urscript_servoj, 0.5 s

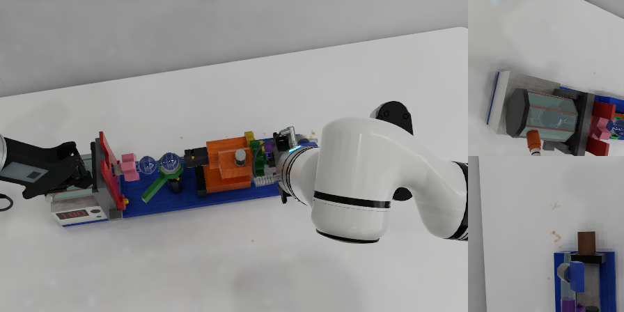R joints 57 110 50 90 -155 88 165, 413 -54 142, 49 1 -87, -87 -1 -50, 22. L joints -47 -66 -50 -64 69 -65 -24, 411 202 183, 13 -48 -87, 23 -83 50, 0. Camera 110 55 785, 45 -7 -89, -15 -99 0
servoj([1.0011, 1.9214, 0.8809, 1.5763, -2.7066, 1.5384, 2.8774]) # right
rq_move(166) # right
servoj([-0.8249, -1.1460, -0.8749, -1.1220, 1.2014, -1.1381, -0.4209]) # left
rq_move(255) # left

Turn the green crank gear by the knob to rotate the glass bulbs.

servoj([0.9978, 1.9309, 0.8605, 1.4922, -2.7176, 1.4577, 2.8617]) # right
